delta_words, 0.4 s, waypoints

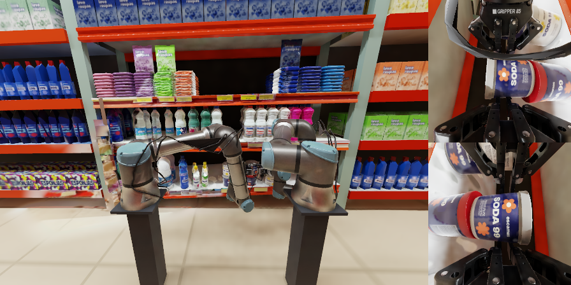R 349 503 1160, -25 22 94, -4 -98 21, 16. L 232 501 1143, 37 17 91, 4 98 -20, 15. Camera 277, -1 25 97, 100 2 0

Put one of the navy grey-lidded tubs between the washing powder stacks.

R left 12 up 15 near 15 ccw 1 close 1 L left 5 up 13 near 18 tipaway 0 open 1
